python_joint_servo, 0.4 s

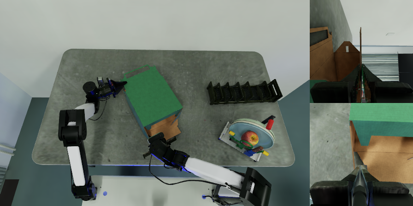R joints 63 87 50 -14 22 24, 239 6 88, 59 34 -74, 50 -87 0, 0. L joints 3 134 80 54 65 -89, 543 174 123, 47 -88 -1, 1 0 100, 3. Camera 15 13 959, 44 -1 -90, 2 -100 2
right.servo_j([1.099, 1.510, 0.875, -0.246, 0.382, 0.422])
right.gripper.move(0.000)
left.servo_j([0.046, 2.332, 1.391, 0.946, 1.130, -1.551])
left.gripper.move(0.003)

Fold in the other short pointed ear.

right.servo_j([1.188, 1.643, 0.937, -0.200, 0.481, 0.519])
left.gripper.move(0.000)
